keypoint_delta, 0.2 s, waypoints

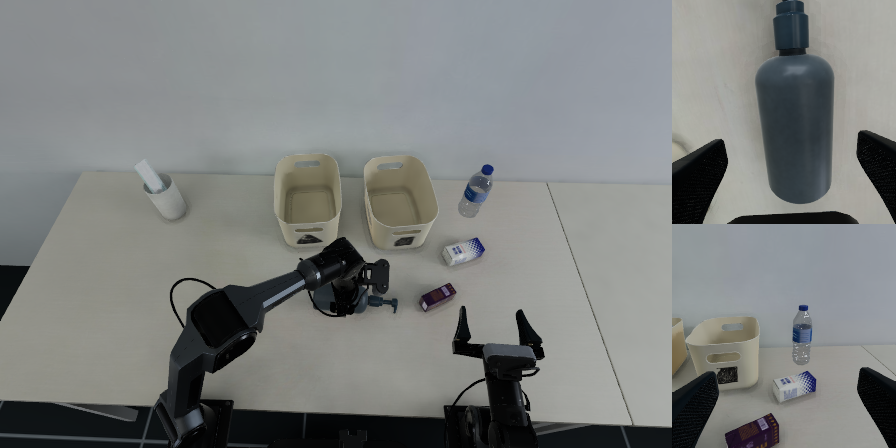R 307 727 264, 8 3 100, 100 -2 -8, 105. L 16 851 377, 0 99 14, -11 14 -98, 94. Camera 952, -1 83 56, 100 1 0

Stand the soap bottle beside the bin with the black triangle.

R500500500500500500500500500 L502503500503501494502500503
